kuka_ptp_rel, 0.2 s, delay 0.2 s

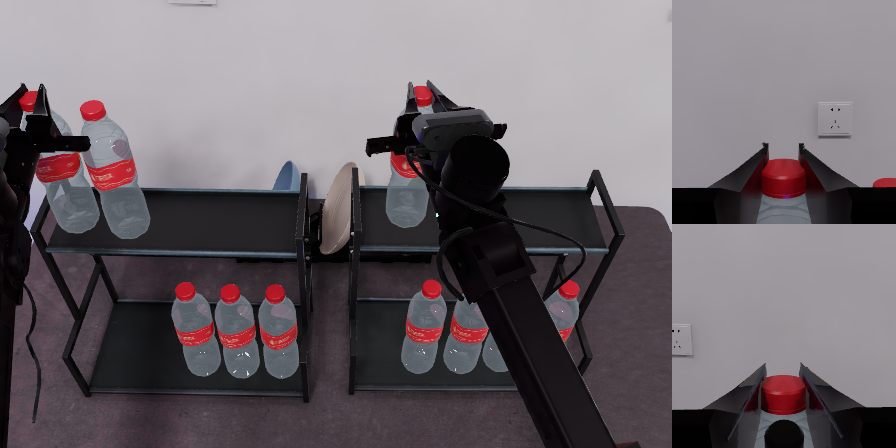R joints 22 116 138 -8 12 -3, 543 -117 562, 95 19 23, 19 -98 0, 23. L joints 10 105 124 -6 9 -1, 530 373 559, 98 1 22, 1 -100 -1, 22. Camera -129 -7 1030, 68 0 -73, 0 -100 1

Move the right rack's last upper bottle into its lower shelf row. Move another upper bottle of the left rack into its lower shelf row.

R: PTP_REL {A1 3.54, A2 -11.54, A3 -15.50, A4 4.12, A5 4.54, A6 -1.00}
R: GRIP(9.8)
L: PTP_REL {A1 0.16, A2 -8.98, A3 -9.56, A4 0.57, A5 0.13, A6 -0.03}
L: GRIP(9.7)
